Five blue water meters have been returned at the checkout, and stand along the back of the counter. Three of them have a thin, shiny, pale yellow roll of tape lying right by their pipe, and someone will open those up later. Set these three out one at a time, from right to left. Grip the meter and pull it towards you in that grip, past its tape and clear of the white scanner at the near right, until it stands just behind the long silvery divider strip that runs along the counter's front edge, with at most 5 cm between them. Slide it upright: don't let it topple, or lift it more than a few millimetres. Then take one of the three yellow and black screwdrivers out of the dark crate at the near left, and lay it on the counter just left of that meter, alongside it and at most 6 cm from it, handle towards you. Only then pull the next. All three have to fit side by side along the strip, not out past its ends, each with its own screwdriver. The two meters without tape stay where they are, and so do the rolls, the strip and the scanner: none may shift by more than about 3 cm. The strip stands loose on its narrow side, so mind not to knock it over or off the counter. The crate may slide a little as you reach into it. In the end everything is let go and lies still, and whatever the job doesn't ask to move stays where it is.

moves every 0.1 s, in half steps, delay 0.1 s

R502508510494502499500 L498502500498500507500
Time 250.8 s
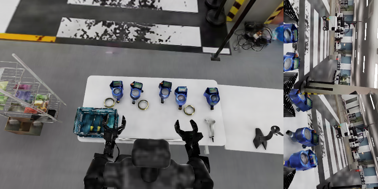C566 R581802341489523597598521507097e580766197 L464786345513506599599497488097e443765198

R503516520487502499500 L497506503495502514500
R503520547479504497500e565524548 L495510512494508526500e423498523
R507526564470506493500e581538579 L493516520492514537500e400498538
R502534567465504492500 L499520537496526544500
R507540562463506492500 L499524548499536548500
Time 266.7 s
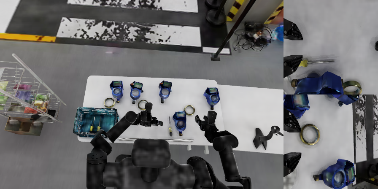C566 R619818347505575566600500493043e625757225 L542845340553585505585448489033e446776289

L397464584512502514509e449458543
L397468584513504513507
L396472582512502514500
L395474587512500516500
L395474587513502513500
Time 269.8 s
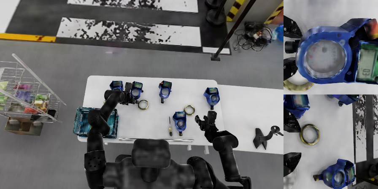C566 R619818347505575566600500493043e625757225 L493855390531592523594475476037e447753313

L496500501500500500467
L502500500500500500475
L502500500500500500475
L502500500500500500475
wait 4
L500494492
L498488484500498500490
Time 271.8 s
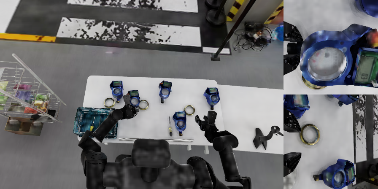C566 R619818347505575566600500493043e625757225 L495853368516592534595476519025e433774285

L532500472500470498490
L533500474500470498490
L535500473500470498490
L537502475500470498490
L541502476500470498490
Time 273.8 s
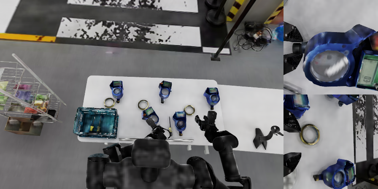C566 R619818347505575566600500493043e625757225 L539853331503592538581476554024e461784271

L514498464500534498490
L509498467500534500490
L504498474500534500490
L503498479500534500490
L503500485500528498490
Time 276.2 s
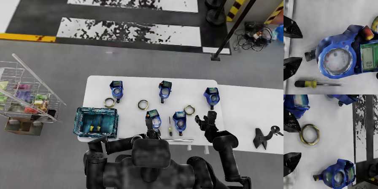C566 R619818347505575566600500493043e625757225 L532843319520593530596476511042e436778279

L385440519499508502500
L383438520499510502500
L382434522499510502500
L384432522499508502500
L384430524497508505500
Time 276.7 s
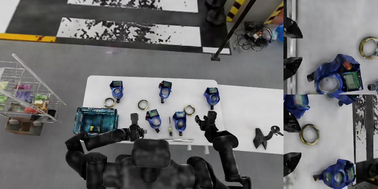C566 R619818347505575566600500493043e625757225 L504828321521595523597478503042e410763280

L382430524497510505500
L379434527498508507500
L374440524498506511500
L372460523499504513500
L365476522499500513500
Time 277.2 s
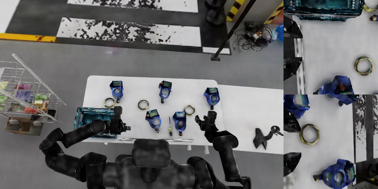C566 R619818347505575566600500493043e625757225 L475813323518597516598482496042e391739276

L361496519494498516500
L359506520492498518500
L361510519486502518500
L357508520481504517500
L372510524480504513500
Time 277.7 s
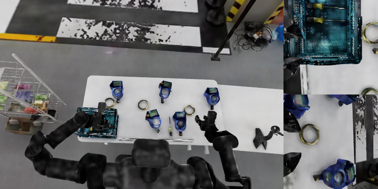C566 R619818347505575566600500493043e625757225 L443813325506600505600494492042e385726270

L388512521482504510500
L417516516487502507500
L439520511493500506500
L465518506
L477516506
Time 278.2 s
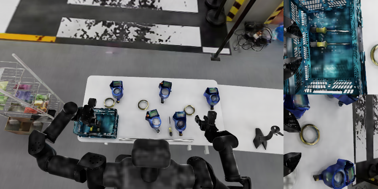C566 R619818347505575566600500493043e625757225 L422817328500600494599499488042e386728274

L486508503
L490502502
L493500504
L492500502
L492500502
L493500504
L493498504
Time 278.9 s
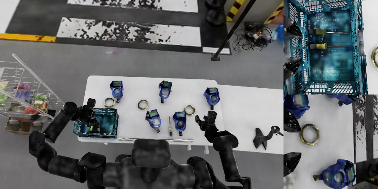C566 R619818347505575566600500493043e625757225 L421818328500600493599499488042e387729274

L494500501
hold
hold
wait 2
L500516500
L500532500
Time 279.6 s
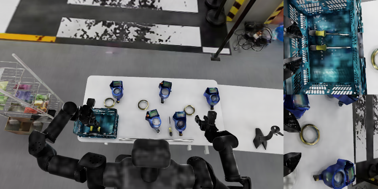C566 R619818347505575566600500493043e625757225 L420819328499600494599500489042e387729275

L503562495
L503584495498498500500
L504604493
L502616493
L502606489
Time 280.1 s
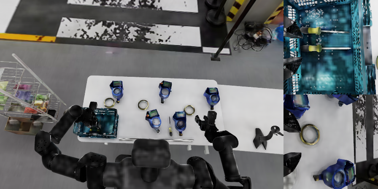C566 R619818347505575566600500493043e625757225 L420838329499600494599501489042e390736276

L502592491
L501566496
L501550494
L499532496
L501524496
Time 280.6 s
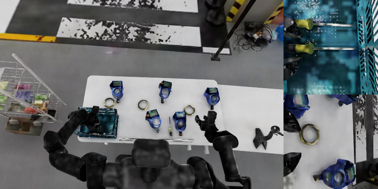C566 R619818347505575566600500493043e625757225 L420856328499600493599500490042e395745279

L501512498
L501506498
L501502498500500500460
L501502498500500500460
L501502498500500500468
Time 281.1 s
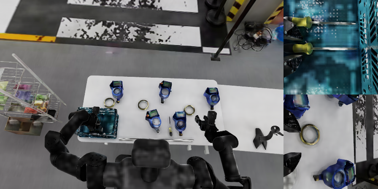C566 R619818347505575566600500493043e625757225 L420858328499600493599500490026e395746279

L500500498500500500481
L500500500500500500480
L500500500500500500480
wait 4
L498484499500506500490
L496466499500510500490
L491432504500522500490
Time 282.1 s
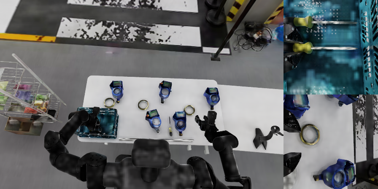C566 R619818347505575566600500493043e625757225 L420856327499600493599500487020e395745279

L490408509500530500490
L491388514502528500490
L495382514504522499490
L498392511504512499490
L502406510
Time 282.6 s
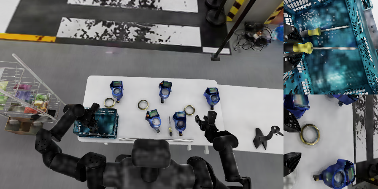C566 R619818347505575566600500493043e625757225 L417832327498600492595500468020e390734278

L522424507508496500490
L539434507512492499490
L575450503516488496490
L600458507521482495490
L621470500518482490490
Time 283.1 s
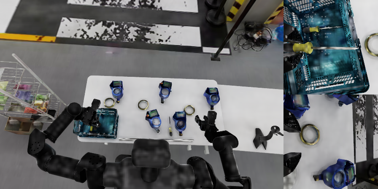C566 R619818347505575566600500493043e625757225 L428815330499600503597501476020e386727275

L627476498515482486490
L632482501508484482490
L636486502503486479490
L628510502497486478490
L623528497495486479490
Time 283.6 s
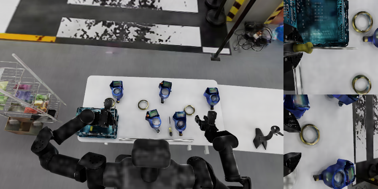C566 R619818347505575566600500493043e625757225 L460811331512599512599489492020e389733277

L608560495491486481490
L596580498490486484490
L580600499488482484490
L568608502488482482490
L567606498488486484490
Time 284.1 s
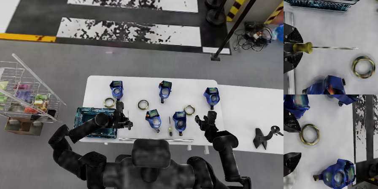C566 R619818347505575566600500493043e625757225 L486828331527596508596472507020e400749283

L573596495490488484490
L593574486494494483490
L602562480496500482490
L600552478498504484490e563556495
L578554483500504490490e560548492
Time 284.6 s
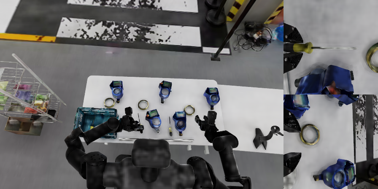C566 R619818347505575566600500493043e625757225 L509848329541591505590458513020e413763285

L553546489501502494490
L532538496
L514530499
L510522500
L503512503
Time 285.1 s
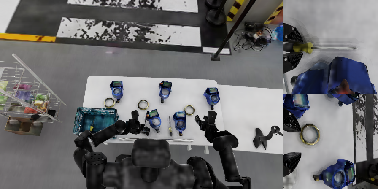C566 R619818347505575566600500493043e625757225 L520858327545589504589455511020e423770284

L502504501
hold
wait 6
R484504494500496500500
R467508489498494500500
R433514479493490504500
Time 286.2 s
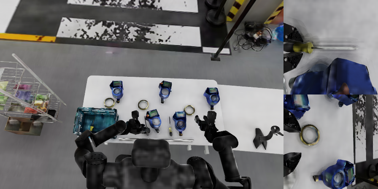C566 R617818346504575566600499494043e625757225 L520859327545589504589455512020e424771284

R409518471489486507500
R387518467487482507500
R376518464485480508500
R370516463485478508500
R370514465485478508500
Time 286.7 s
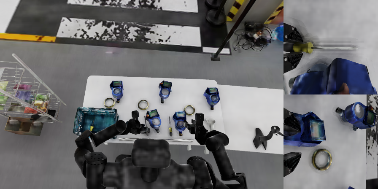C566 R593823338492582557600504507043e623760228 L520859327545589504589455512020e424771284

R370516465486476510500
R370518465488476509500
R375520460490478509500
R372520455494478508500
R391518458498480507500
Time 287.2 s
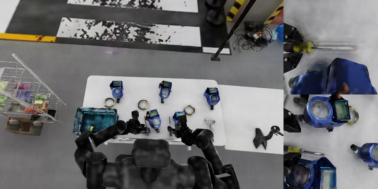C566 R563828329477586545596512525043e618768235 L520859327545589504589455512020e424771284

R408516460499484506500
R439522478501490504500
R454528490500494502500
R477526499
R484520502
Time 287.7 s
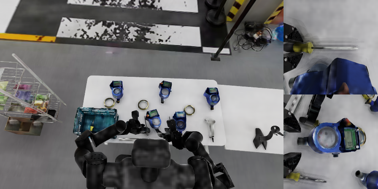C566 R546834323471586542593515534043e613772236 L520859327545589504589455512020e424771284

R495512503
R496504499
hold
hold
R495512505
R492526508
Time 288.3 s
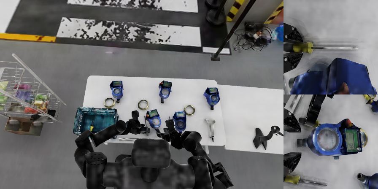C566 R545836323470586542593515535043e612773237 L520859327545589504589455512020e424771284

R487546513
R481558517
R481560517
R481556515
R484544512
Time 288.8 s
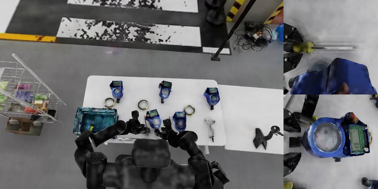C566 R542848328470585543593515535043e609775240 L520859327545589504589455512020e424771284

R488536509
R492524508
R495518505
R495508503
R498504500
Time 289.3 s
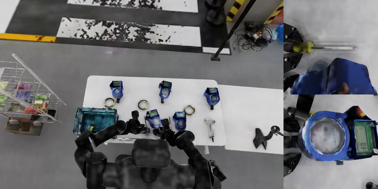C566 R540855330470586542593515535043e606777242 L520859327545589504589455512020e424771284

R498502500500500502460
R500502500500500500460
R501502498500500500466
R501502498500500498475
R501502498500500498475
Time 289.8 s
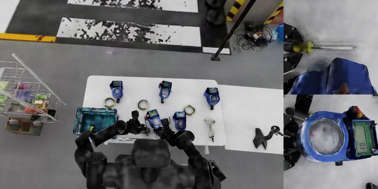C566 R539854330470585543593516534027e606777242 L520859327545589504589455512020e424771284

R501502498500498500475
hold
hold
hold
hold
